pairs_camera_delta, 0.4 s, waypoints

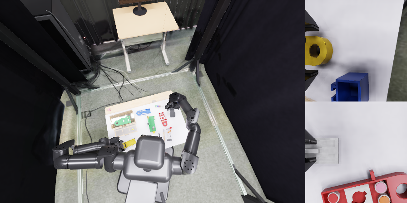R 181 87 1322, -2 38 93, -100 5 -4, 20. L -283 429 1171, 21 28 94, -40 -85 34, 67. Camera 1294, 2 -38 -92

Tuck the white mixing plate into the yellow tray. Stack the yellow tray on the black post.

R: position x=+0 y=+2 z=+1 rotation rx=+0.0 ry=-0.1 rz=-0.4 grip=-20 | L: rotation rx=+0.1 ry=+0.4 rz=-0.1 grip=-40
